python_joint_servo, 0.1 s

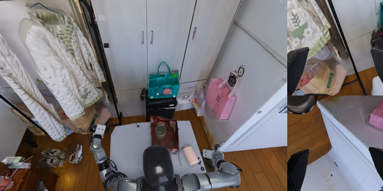R joints -14 -91 46 2 5 25 14, 208 -445 28, 41 -44 -80, 86 -12 50, 81. L joints -33 38 30 -2 0 26 -38, 394 316 208, 99 -7 -11, -11 -91 -39, 81. Camera -104 70 1063, 63 -3 -77, -6 -100 -1
right.servo_j([-0.251, -1.587, 0.812, 0.033, 0.080, 0.434, 0.240])
right.gripper.move(0.081)
left.servo_j([-0.578, 0.670, 0.525, -0.027, 0.009, 0.461, -0.662])
left.gripper.move(0.081)

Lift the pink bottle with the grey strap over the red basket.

right.servo_j([-0.189, -1.639, 0.732, -0.004, 0.321, 0.347, 0.193])
right.gripper.move(0.082)
left.gripper.move(0.082)
